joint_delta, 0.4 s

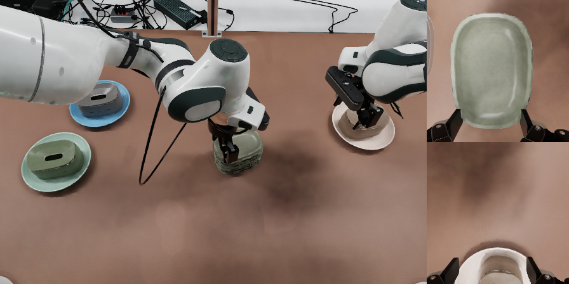R joints -10 9 26 -133 -5 140 -93, 492 -382 128, -2 0 -100, 92 39 -1, 88. L joints -36 39 -23 -94 17 128 2, 397 -25 92, -2 0 -100, -92 -39 2, 76. Camera 0 0 802, 51 0 -86, 1 -100 1

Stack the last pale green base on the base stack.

R501491498491500510500501 L485516510521507496496465
